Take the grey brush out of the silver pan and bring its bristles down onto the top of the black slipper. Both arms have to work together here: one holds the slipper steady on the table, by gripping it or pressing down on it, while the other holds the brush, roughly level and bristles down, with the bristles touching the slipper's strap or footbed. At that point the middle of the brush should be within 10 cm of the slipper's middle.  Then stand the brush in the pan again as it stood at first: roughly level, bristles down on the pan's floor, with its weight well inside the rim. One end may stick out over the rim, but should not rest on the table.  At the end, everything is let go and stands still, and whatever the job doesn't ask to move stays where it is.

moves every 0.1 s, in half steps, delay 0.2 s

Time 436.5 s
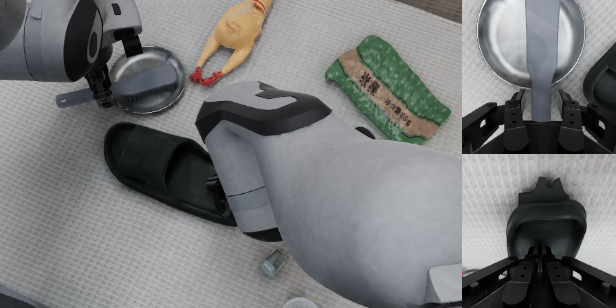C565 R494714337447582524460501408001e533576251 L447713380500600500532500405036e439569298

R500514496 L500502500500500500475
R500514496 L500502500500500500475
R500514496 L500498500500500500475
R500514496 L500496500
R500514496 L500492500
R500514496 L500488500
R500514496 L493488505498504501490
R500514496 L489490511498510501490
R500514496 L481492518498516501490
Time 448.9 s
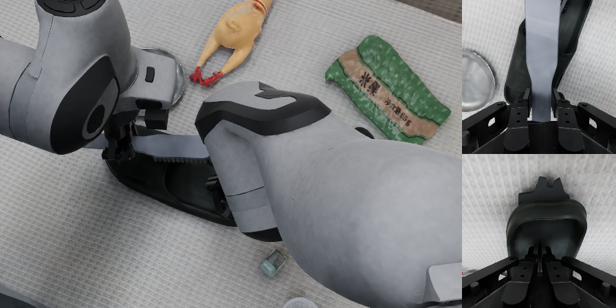C565 R494714338448582524460501408001e533576252 L462695347500600500494500400025e432554268

R512452498 L434460635501490497490
R516422502 L427474663501488497490
R515412535495498498499 L426494676499486498490
R509408563495500498499 L428512682497486499490
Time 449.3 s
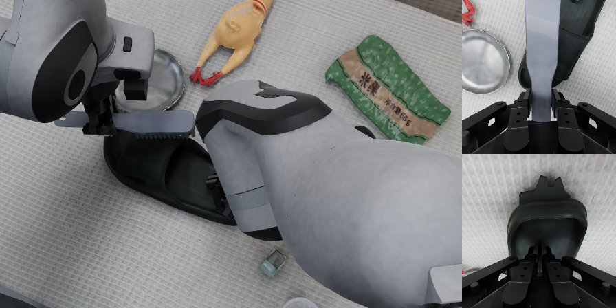C565 R494713338448582524460502408001e533576251 L454691357499600501499501400025e430554270

R500430590491502488499 L446534666497490497490
R491458606489506476499 L461550650497494497490
R482484614486508469499 L483560612
R474502621485508465499 L498562580
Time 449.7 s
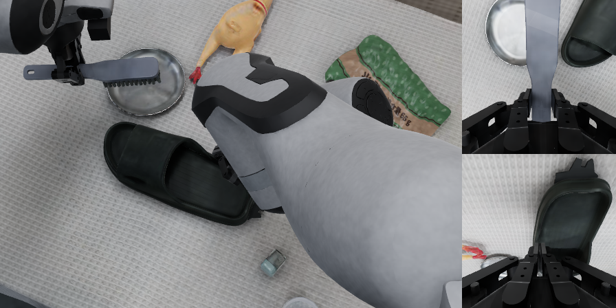C565 R497703349452584524460503408001e532574250 L440692378498600501507501400025e430559283

R463524621484510463499 L513540555
R458538621484510463499 L518516542502502495490
R454550599485510465499 L519494538504502494490
R454558580487510466499 L518484536506502493490
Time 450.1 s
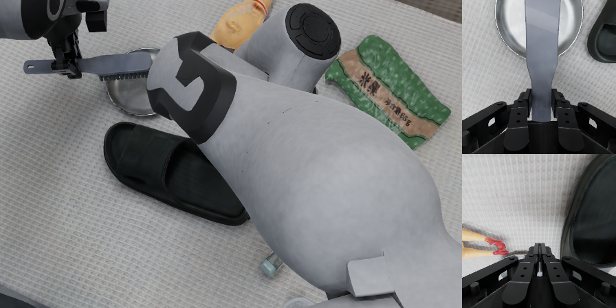C565 R493702365467592521458505409001e523582255 L436702385497600497508498400025e432566295

R468558555490510474499 L519480533506502493490
R480550538493508481499 L518482531506502493490
R497536525494506490499 L516486526505502496490
R509522518495506493499 L513494517
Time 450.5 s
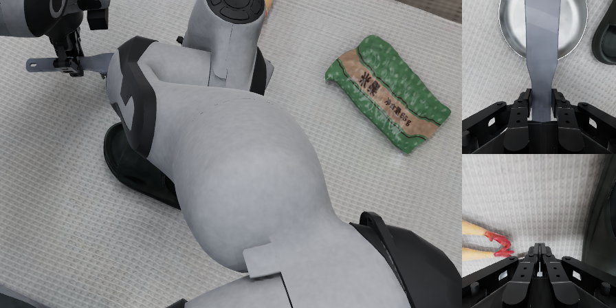C565 R484712375480597517456507410001e512596262 L437702388499600498508498400025e432567296

R516508513495506493499 L509500507
R514498509496506495499 L503504501
R513494506496504495499 L497506499
R512494504496504495499 L496504500
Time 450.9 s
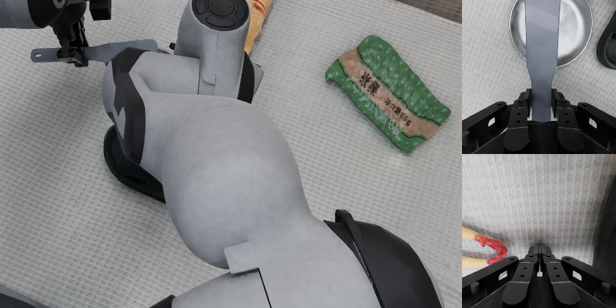C565 R483718377482597517456507411001e510602264 L439700390500600500507500400025e432567296

R512494504496504495499 L496502500
R511494502496504495499 L496498501
R511494502496504495499
R511494502496504495499
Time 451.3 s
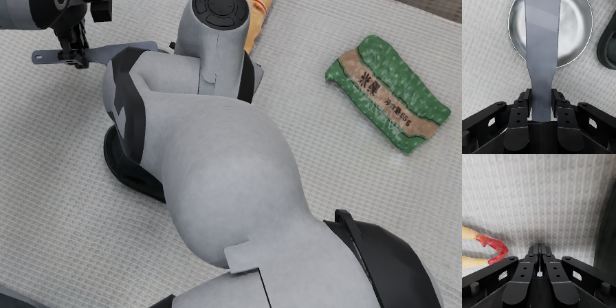C565 R483718377482597517456507411001e510603264 L439701390500600500507500400025e433567297

R511494502496504495499
R510494503
R507494502
R502494499
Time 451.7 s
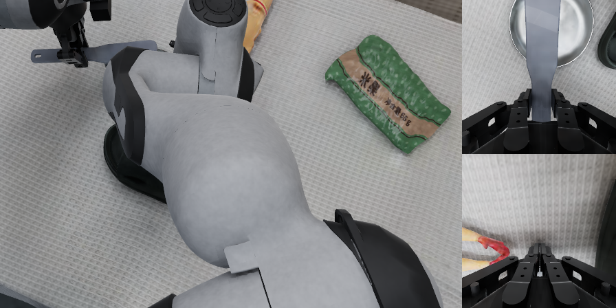C565 R484718377484598516455507411001e510603264 L439701390500600500508500400025e433567297

R500494500
R497494499
R497494499
R499496498
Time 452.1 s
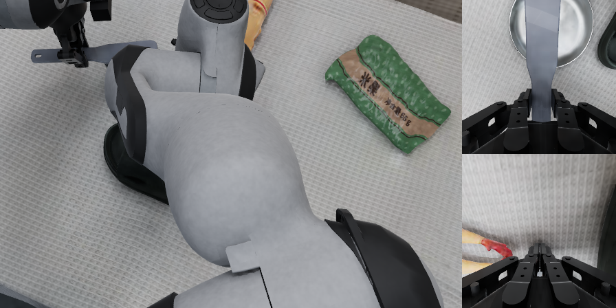C565 R485717378485598515454507411001e511603264 L439701390500600500507500400025e433567297

R499498496
R499498496
R499498496
R499498496
R499498496
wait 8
R496498500
R489498504
R481498507
R476500511
R472500517
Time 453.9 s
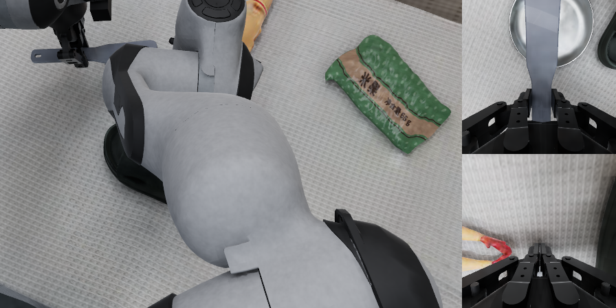C565 R484717377485598515454507411001e510603264 L439701390500600500507500400025e433567297

R472502522
R471504526
R471510530
R474514532
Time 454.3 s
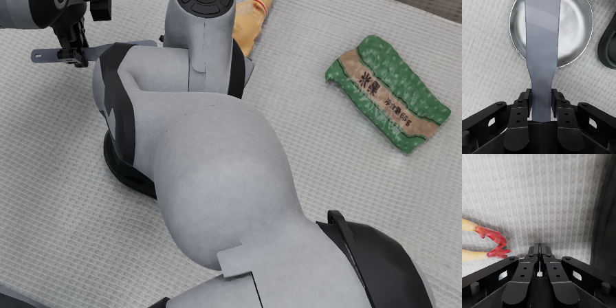C565 R480715377485598514454506411001e509603264 L439701390500600500507500400025e433567297

R475518531
R481518529
R485518527
R490518523
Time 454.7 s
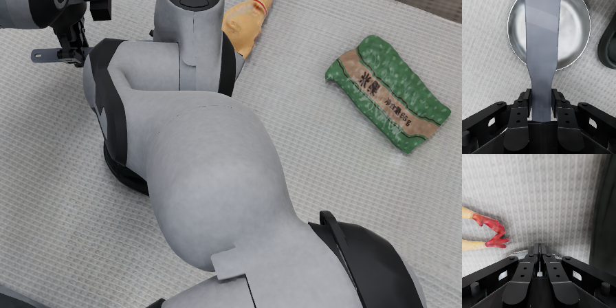C565 R477715379485598514454506411001e508605264 L439701390500600500507500400025e433567297

R493518520
R495518519
R496518517
R496518517
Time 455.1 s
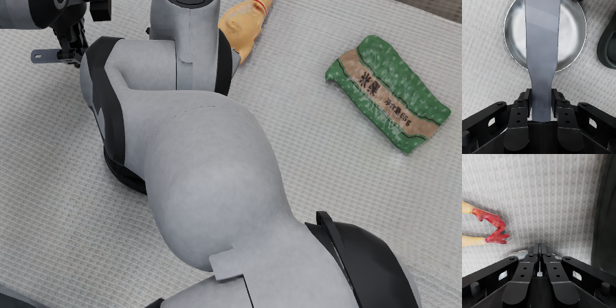C565 R476715380485598514454506411001e508607265 L439701390500600500508500400025e433567297

R498518516
R499518513
R499518509
R501518508
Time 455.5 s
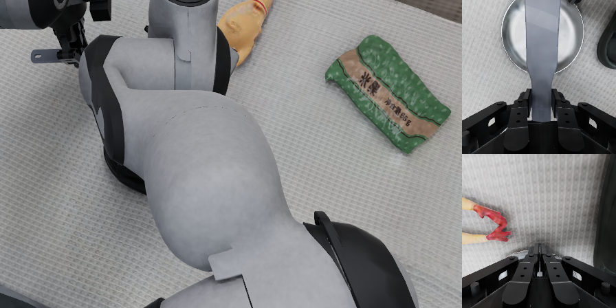C565 R475715381485598515454506411001e508608265 L439701390500600500508500400025e433567297

R502518506
R502516506
R502516506
R501510502
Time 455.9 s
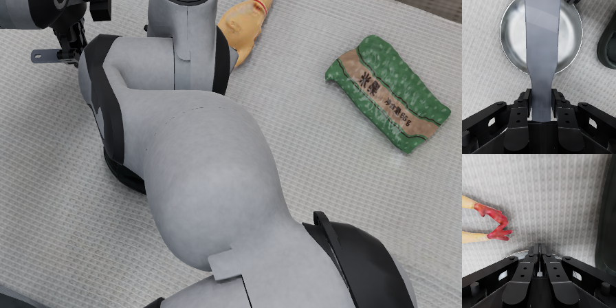C565 R475715381485598515454506411001e508608265 L439701390500600500508500400025e433567297

R500504500
R500498500
R500492500
R500484500
R500476500
R503464497
R505450492
R514428482 L503512503
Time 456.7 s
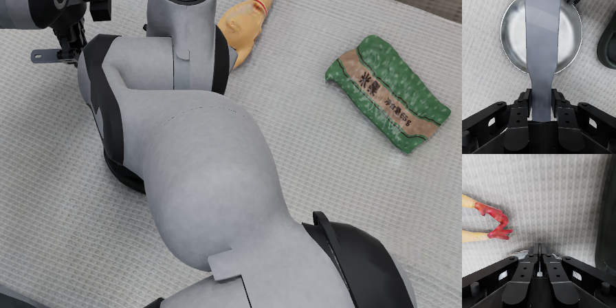C565 R475714382485598515454507411001e508608265 L439701390500600500508500400025e433567297

R520412469 L505524509
R531402447 L509536514
R537398430 L513548518
R545406412498500501540 L512554519
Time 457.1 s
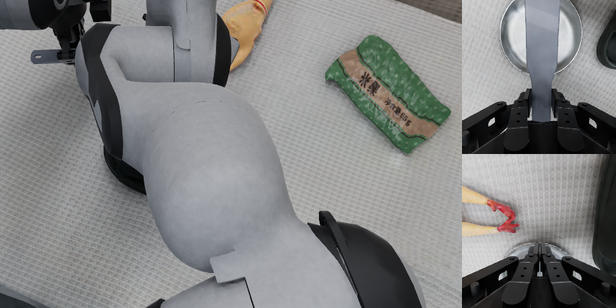C565 R476707382485598516454507411001e508603264 L439701390500600500507500400025e433567297

R551414397498498501540 L512556521
R554422389498498501540 L510550520
R555426387500496500540 L508542521
R549434393503496501540 L507534519
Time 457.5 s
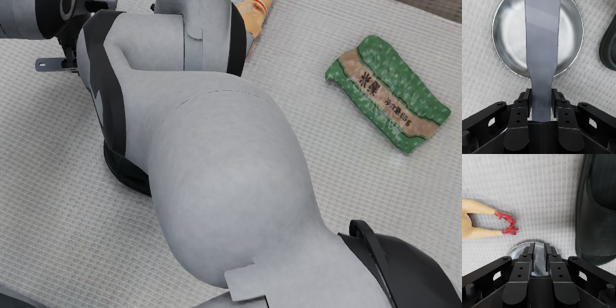C565 R481695374485598515453506412017e511590257 L439706389499600499507499400025e433569299

R544440402504494500540 L507528519
R535452418504494500540 L508526516
R527462432506494500536 L508524514
R518474452506494500527 L508522514
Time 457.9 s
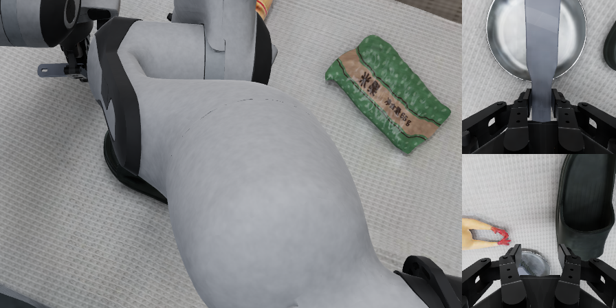C565 R487687363485598513452504412053e514577249 L439710389499600498507498400025e434571301

R511482468506494500518 L508520514
R507488478506496500509 L508516516
R505490485506496500500 L508516516
R506490489506496500500 L508514514
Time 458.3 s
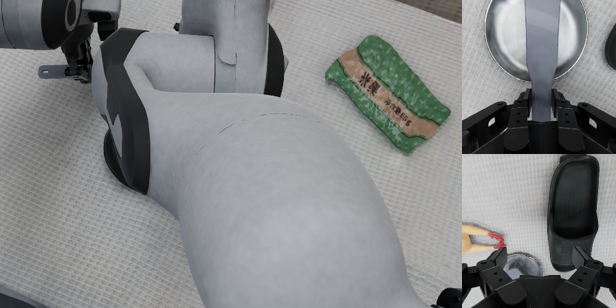C565 R490684357485598513453504412085e516572244 L439711389499600499507499400025e434571302

R505488490507496502500 L507510512
R505488490504496500500 L504506509
R503490490 L500500506
R502494493 L500498504
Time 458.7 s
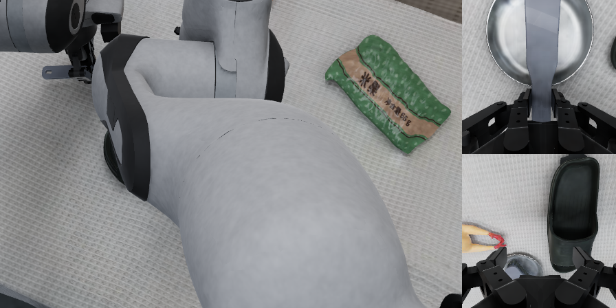C565 R490684357486598514453506412085e517571243 L440712390500600500507500400025e434573303

R499498498
hold
R500504504 L499498496
R498504505 L499498496
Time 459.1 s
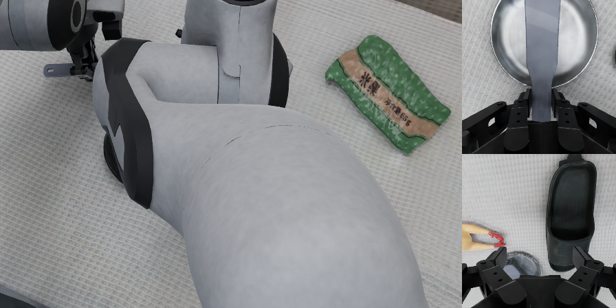C565 R491683355485598515454507411085e517570241 L440713391500600500508500400025e434573304

R498504505 L500498496
R498504505 L500498496
R498504505 L500498496
R498504505 L500498496
R498504505 L499498496
R498504505 L499498496
R498502505 L499498496
R498502505 L499498496
R498500505 L500498496
R498500505 L500498496
R498498505 L500498496
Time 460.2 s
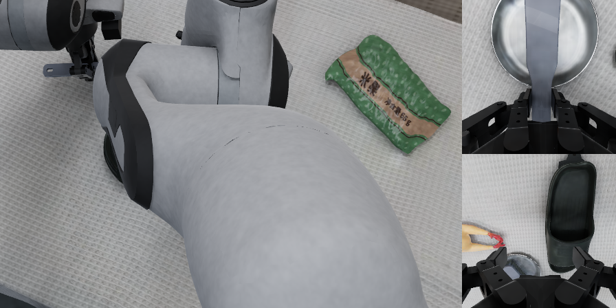C565 R491683355485598515454507411085e517570241 L440713391500600500508500400025e434573304

L499498496
L499498496
hold
hold
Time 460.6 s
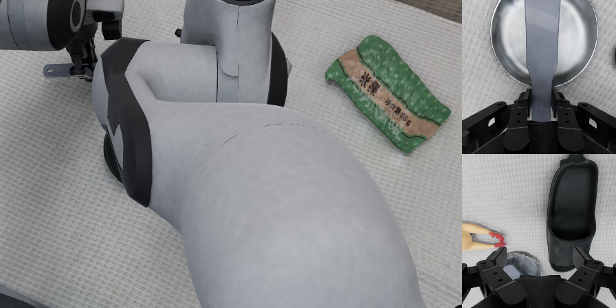C565 R490683356485598515454507411085e517570242 L440713391500600500508500400025e434573304

hold
L499502498
L499504498
L499504498500500500528
L500504500500500500528
L501502502500500500528
L501502502500500500520
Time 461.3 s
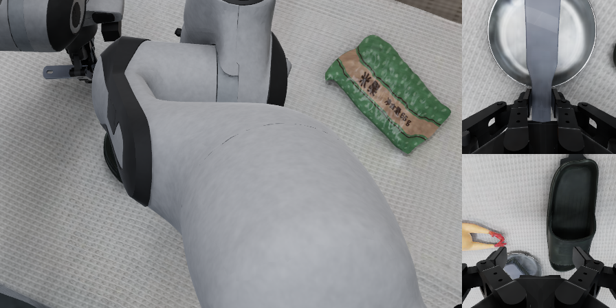C565 R490683356485598515454507411085e517570242 L440713390500600499508499400029e434573304

L501490502502500499512
L501478502
L499450503
L496426500
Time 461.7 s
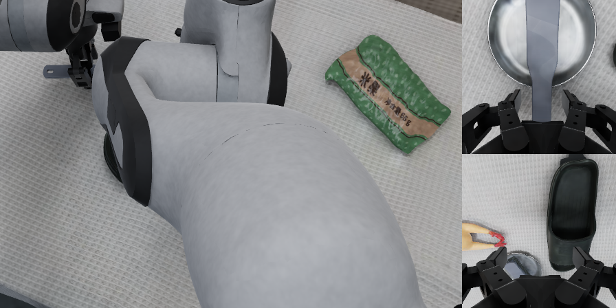C565 R490683356485598515454507411085e517570242 L440713390500600500508500400053e434573303

L492404497500500500532
L485390495498500501532
L480396493499500503530
L476406492500500504521
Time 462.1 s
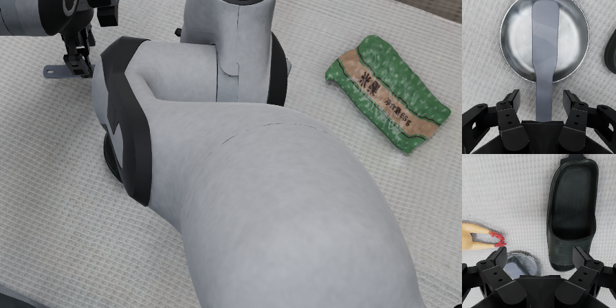C565 R490683356485598515454507411085e517570242 L440703391501600500508500400060e433569299

L477430491500502504513
L480452493500500504505
L485478493
L487494494
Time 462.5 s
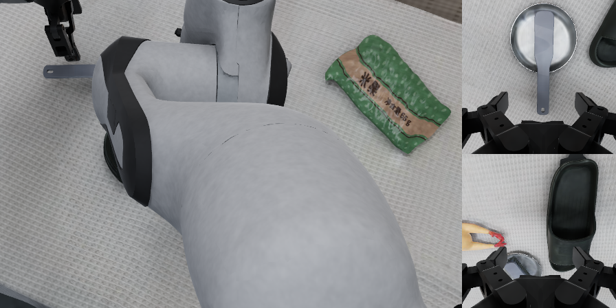C565 R490683356485598515454507411085e517570242 L439689391502600500508500400085e431563291

L489504494
L490506495
L491504499
L496500501
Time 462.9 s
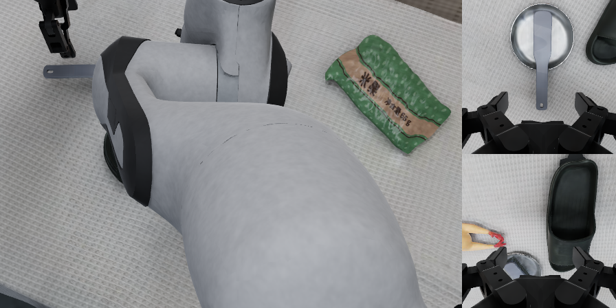C565 R490683356485598515454507411085e517570242 L438687390501600500508500400085e431562289

hold
hold
L503500503
L503500503
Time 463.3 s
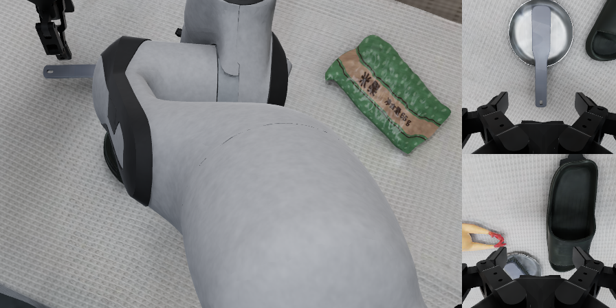C565 R490683356485598515454507411085e517570242 L436687390500600500507500400085e431562289

hold
hold
hold
hold
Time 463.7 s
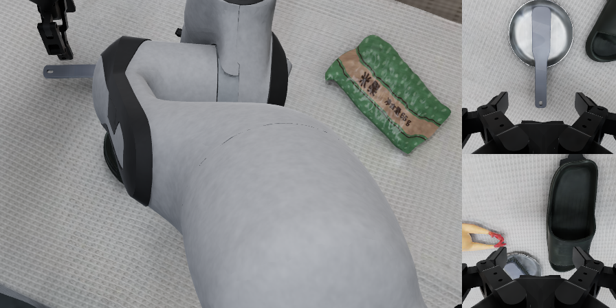C565 R490683356485598515454507411085e517570242 L437687390500600500508500400085e431562289

hold
hold
hold
hold
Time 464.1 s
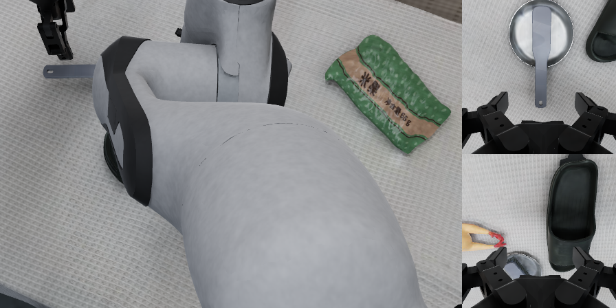C565 R490683356485598515454507411085e517570242 L437687390500600500508500400085e431562289

hold
hold
hold
hold
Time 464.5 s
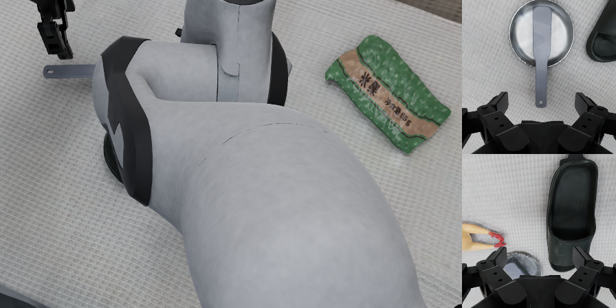C565 R490683356485598515454507411085e517570242 L437687390500600500508500400085e431562289

hold
hold
hold
hold
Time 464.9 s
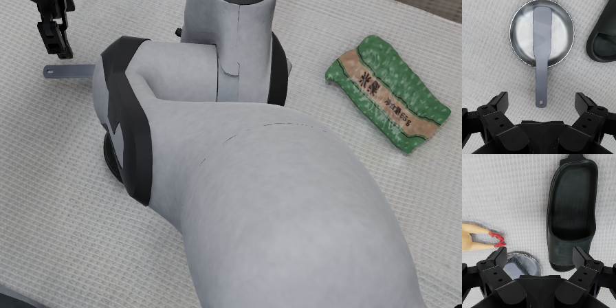C565 R490683356485598515454507411085e517570242 L437687390500600500508500400085e431562289

done
